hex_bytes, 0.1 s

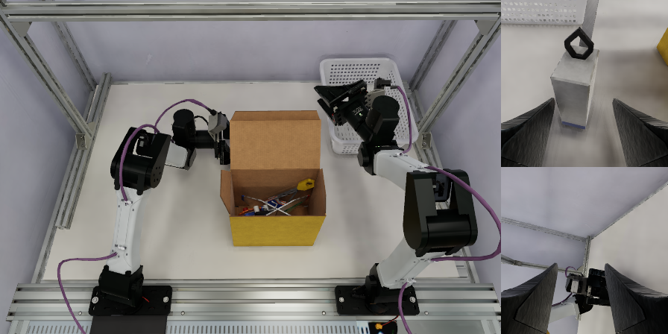R 183 699 640, -45 2 89, 31 94 13, 56. L -25 900 614, 100 4 2, 2 -3 -100, 69. Camera 954, -1 86 51, 100 1 0

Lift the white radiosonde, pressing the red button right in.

8008008008008008005447FA8028268027F58022B0
